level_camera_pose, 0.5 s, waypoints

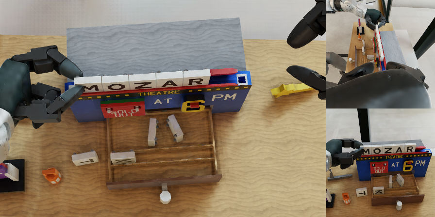R 150 530 232, -80 59 11, 8 -8 99, 22, tips -26 64 124, -26 93 122, -58 39 54. L -109 654 244, 100 1 8, -8 5 100, 9, tips 12 73 123, 10 84 121, 46 35 50. Camera 880, 0 95 31, 100 0 0
R538632308420559511508492599022t500500500i500500500m500500500 L473663311600501508492505600009t500500500i500500500m500500500

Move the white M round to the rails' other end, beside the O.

R538632308420559511508492599027i500499500 L473663311600500508492505600000i500501500
